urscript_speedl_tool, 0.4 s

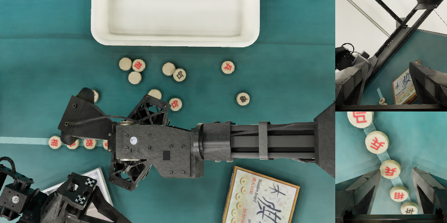R -45 840 -5, 4 100 0, 39 -2 92, 34. L -68 675 -142, 92 -1 -38, -26 71 -65, 45. Camera 863, -1 100 5, 100 1 0

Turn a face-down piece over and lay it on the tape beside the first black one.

speedl(in_tool([0.039, 0.152, 0.001, 0.02, 0.02, 0.31]), a=5) # right
rq_move(92) # right
speedl(in_tool([0.000, 0.000, 0.000, 0.00, 0.00, 0.00]), a=5) # left
rq_move(65) # left
